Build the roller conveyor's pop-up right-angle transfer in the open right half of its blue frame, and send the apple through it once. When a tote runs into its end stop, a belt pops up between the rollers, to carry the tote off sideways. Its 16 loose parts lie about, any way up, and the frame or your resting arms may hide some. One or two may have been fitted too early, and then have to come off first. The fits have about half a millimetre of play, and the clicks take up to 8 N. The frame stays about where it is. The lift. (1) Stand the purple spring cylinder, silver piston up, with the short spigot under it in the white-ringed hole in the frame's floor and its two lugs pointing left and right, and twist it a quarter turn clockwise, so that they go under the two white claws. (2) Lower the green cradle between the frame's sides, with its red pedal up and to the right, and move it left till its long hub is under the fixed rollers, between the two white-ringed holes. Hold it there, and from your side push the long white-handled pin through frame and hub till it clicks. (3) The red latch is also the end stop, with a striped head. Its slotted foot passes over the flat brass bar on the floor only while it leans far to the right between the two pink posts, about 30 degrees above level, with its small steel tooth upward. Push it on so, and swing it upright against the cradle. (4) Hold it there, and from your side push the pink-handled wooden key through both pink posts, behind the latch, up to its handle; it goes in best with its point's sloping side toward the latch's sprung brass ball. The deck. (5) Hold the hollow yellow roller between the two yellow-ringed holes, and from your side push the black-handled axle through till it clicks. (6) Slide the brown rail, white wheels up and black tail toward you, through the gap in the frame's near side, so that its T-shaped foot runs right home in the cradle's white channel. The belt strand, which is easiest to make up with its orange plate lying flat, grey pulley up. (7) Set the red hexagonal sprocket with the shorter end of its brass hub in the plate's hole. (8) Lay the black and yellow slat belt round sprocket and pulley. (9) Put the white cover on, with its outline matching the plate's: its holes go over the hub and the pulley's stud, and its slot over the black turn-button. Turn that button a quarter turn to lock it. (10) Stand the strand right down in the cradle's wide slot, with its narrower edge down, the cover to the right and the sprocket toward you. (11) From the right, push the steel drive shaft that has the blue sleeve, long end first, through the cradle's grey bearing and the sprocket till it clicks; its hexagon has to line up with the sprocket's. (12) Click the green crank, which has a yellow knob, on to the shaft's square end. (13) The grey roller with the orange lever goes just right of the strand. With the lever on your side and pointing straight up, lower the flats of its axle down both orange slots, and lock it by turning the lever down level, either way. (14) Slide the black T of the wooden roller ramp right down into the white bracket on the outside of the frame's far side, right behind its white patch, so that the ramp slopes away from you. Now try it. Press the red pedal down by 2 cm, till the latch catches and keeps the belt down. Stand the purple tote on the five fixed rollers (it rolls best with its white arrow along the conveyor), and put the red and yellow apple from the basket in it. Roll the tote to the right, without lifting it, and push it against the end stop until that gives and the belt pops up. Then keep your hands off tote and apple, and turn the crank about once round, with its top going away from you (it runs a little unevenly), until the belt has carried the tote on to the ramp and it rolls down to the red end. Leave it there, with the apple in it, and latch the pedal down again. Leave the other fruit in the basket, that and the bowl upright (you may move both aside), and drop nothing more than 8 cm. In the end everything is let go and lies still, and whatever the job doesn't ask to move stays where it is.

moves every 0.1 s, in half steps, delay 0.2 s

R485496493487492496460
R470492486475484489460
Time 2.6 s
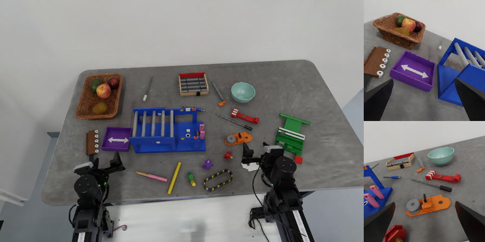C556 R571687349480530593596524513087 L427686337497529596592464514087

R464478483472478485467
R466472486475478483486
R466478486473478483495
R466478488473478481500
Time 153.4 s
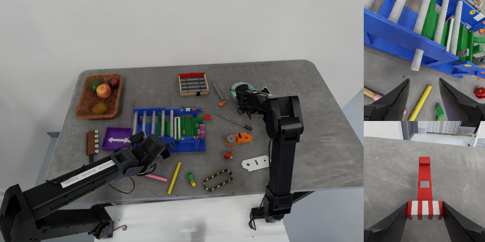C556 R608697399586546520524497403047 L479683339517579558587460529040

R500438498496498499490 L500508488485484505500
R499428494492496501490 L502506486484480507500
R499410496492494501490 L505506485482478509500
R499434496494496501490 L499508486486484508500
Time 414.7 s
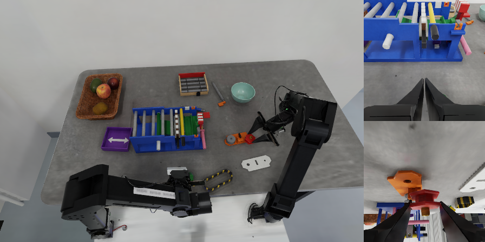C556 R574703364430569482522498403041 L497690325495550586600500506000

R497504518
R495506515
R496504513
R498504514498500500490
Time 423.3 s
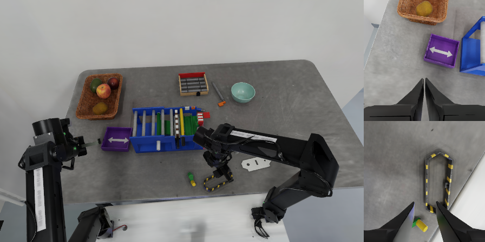C556 R530698324500600499546499411029 L413661334488583555597498524000

R496520501
R498522502
R498516500
R498514500
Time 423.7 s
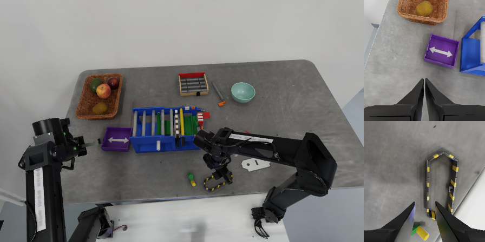C556 R530703324499600500546500411028 L413661334488583555597498524000

R498514500
R498518498
R498516500
R498516500
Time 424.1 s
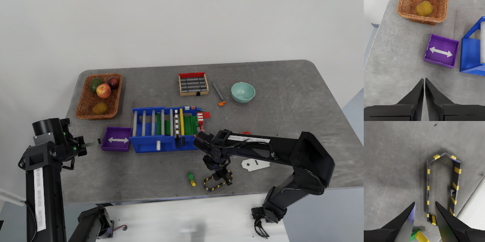C556 R530706324499600500546500411028 L413661334488583555597498524000

R498518500
R498512498
R498506500
hold
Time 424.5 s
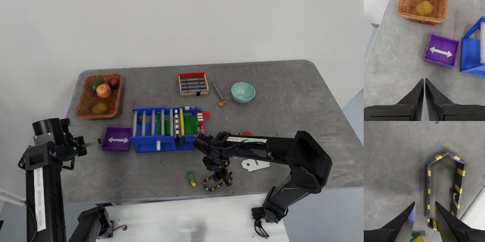C556 R530708325499600500546500411028 L413661334488583555597498524000

hold
R498500498500498500473
R498502498500498500473
R500502498500498500486
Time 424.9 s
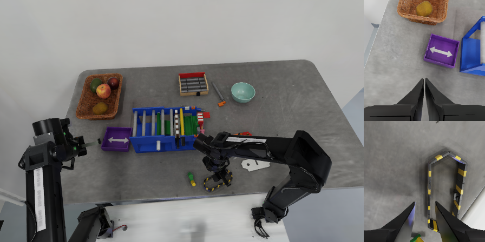C556 R530709325499600500546500411021 L413661334488583555597498524000

hold
hold
hold
hold
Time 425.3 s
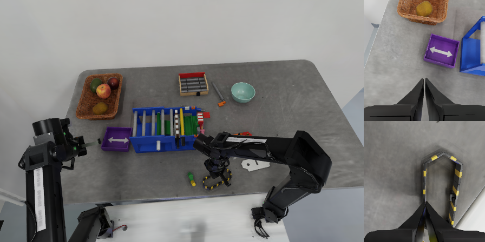C556 R530709324499600500547500411000 L413661334488583555597498524000

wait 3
R500500500500500500527
R500500500500500500527
R500502500500500500520
hold
hold
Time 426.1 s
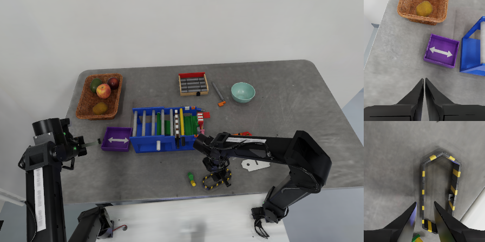C556 R530709324499600500547500412025 L413661334488583555597498524000

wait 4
R500482500
R500464500
R500452500
R500452498
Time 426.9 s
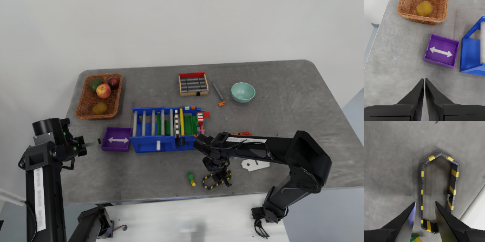C556 R530708324499600499547500412027 L413661334488583555597498524000

R503444496498496498500
R503434494496494497500
R503454494
R503482494
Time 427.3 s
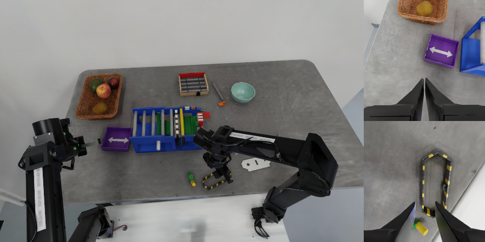C556 R529698324499600499548500412027 L413661334488583555597498524000

R501496496
R498496500
R498496500
R496496499
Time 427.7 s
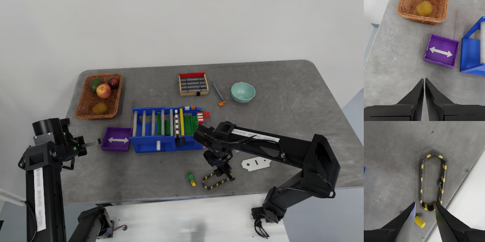C556 R530694324501600498549498413027 L413661334488583555597498524000

R496498499
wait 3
R497518504502504500500
R494536509502506500500
R492548511502508500500
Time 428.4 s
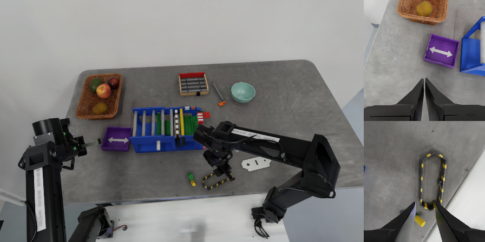C556 R530694324500600498549499413027 L413661334488583555597498524000

R494546511502508500500
R496532509502508502500
R499526506
R500526502
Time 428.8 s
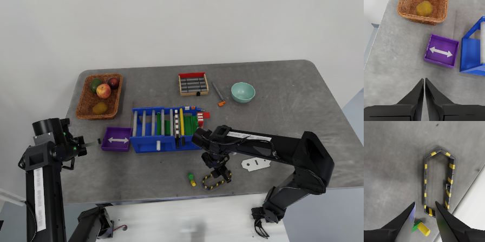C556 R528701325499600499546499411027 L413661334488583555597498524000

R502526500
R502524500
R502520500
R502520498
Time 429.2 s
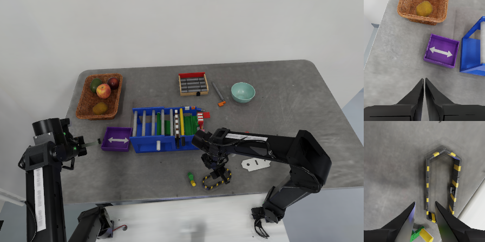C556 R528705326499600499545500411027 L413661334488583555597498524000

R502520500
R502520500
R502514498
R502508498
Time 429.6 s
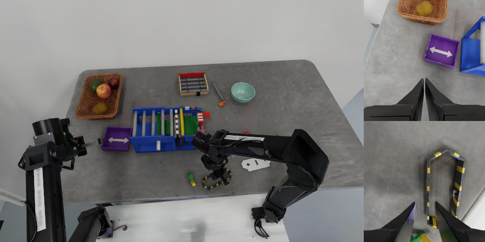C556 R528708326499600499545500411027 L413661334488583555597498524000

R504506499
R504504499
R504504499
R504504499
R502504498
hold
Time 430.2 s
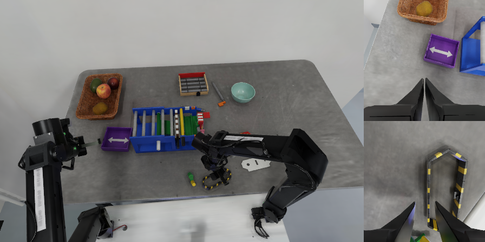C556 R528709326499600499545500411027 L413661334488583555597498524000

hold
hold
R500500500500500498473
R500500500500500498473
R500500500502500500486
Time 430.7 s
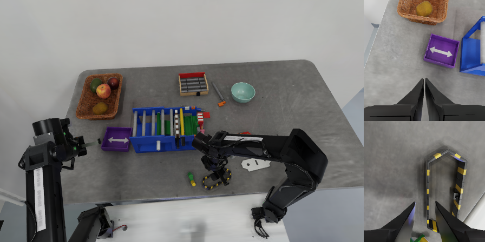C556 R528710326499600499544500410021 L413661334488583555597498524000

hold
hold
hold
hold
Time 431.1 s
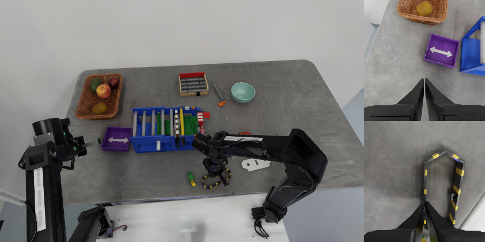C556 R528710325499600499544500410002 L413661334488583555597498524000

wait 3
R500476500
R502452500
R500430522498502500499
R502424545498504498499
